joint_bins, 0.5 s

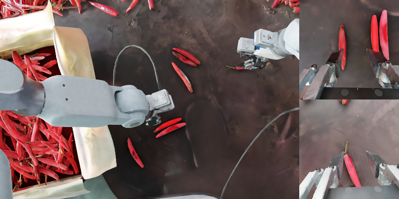R joints -19 41 -53 53 19 1 -45, 452 -348 52, 9 33 -94, 97 -22 1, 43. L joints -3 -79 101 -83 -80 29 -12, 307 -58 51, 5 -25 -97, -98 -21 1, 43. Camera 167 -20 1242, 15 -2 -99, -11 -99 0

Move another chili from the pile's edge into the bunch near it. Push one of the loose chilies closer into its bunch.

136 129 118 113 108 158 118 111 125 129 129 131 130 126 135 111
